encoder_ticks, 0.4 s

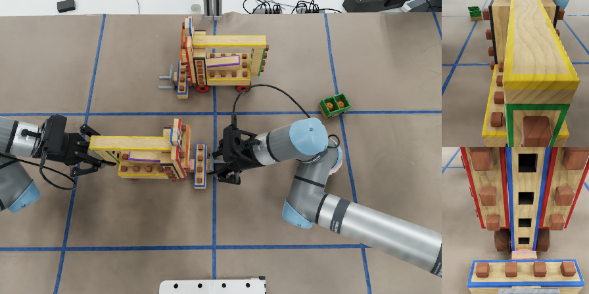R joints 29 -54 69 -17 117 0, 420 -4 37, 3 69 -72, 100 -4 0, 52. L joints -43 -107 -73 -188 -133 -3, 427 262 90, -2 -77 -64, -100 3 0, 32. Camera 186 -21 805, 35 -1 -94, -2 -100 0
2376,1430,2833,1857,3375,2050,52,1560,833,1219,-93,538,2013,32

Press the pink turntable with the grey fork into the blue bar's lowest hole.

2376,1430,2834,1856,3376,2050,65,1560,833,1219,-93,538,2013,46
